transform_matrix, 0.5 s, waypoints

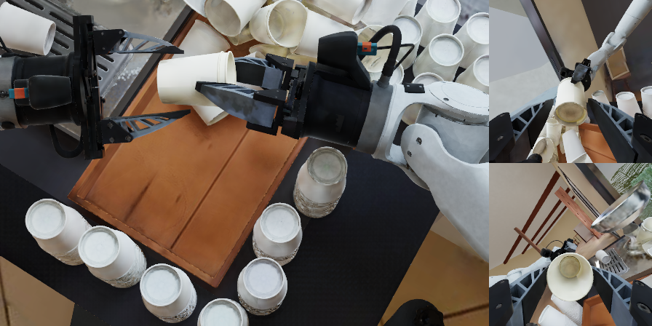R 431 114 220, 5 100 6, 71 1 -71, 58. L 424 158 218, 24 -97 -1, -89 -21 -41, 58. Camera 143 28 959, 27 5 -96, 19 -98 0
right matrix: 0.706 0.706 0.050 0.431 -0.078 0.007 0.997 0.114 0.704 -0.708 0.060 0.220; gripper: 0.058
left matrix: -0.396 -0.886 0.240 0.424 -0.106 -0.215 -0.971 0.158 0.912 -0.410 -0.009 0.218; gripper: 0.058

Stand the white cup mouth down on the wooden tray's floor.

right matrix: 0.706 0.707 0.049 0.431 -0.078 0.008 0.997 0.114 0.704 -0.708 0.061 0.220; gripper: 0.054
left matrix: -0.392 -0.887 0.245 0.424 -0.106 -0.221 -0.970 0.158 0.914 -0.406 -0.007 0.218; gripper: 0.046
